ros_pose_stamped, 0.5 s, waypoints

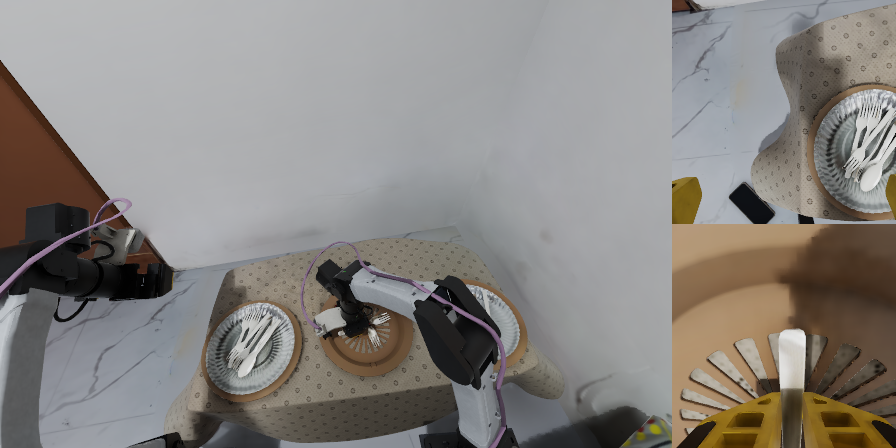R 283 -75 25, -2 -2 -100, 96 28 -2, 10. L 279 360 303, 47 2 -88, 2 -100 -1, 94. Camera -47 -26 795, 69 -2 -73, -5 -100 -2
right_pose: {position: {x: 0.2828, y: -0.0752, z: 0.0246}, orientation: {x: -0.599, y: -0.800, z: 0.013, w: 0.001}}
right_gripper: {position: 0.0098}
left_pose: {position: {x: 0.2789, y: 0.3597, z: 0.3027}, orientation: {x: -0.971, y: -0.010, z: -0.240, w: 0.005}}
left_gripper: {position: 0.0941}

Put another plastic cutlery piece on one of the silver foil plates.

right_pose: {position: {x: 0.2801, y: -0.0632, z: 0.0969}, orientation: {x: -0.596, y: -0.803, z: 0.006, w: 0.000}}
right_gripper: {position: 0.0053}
left_pose: {position: {x: 0.2787, y: 0.3598, z: 0.3028}, orientation: {x: -0.971, y: -0.010, z: -0.240, w: 0.005}}
left_gripper: {position: 0.0944}
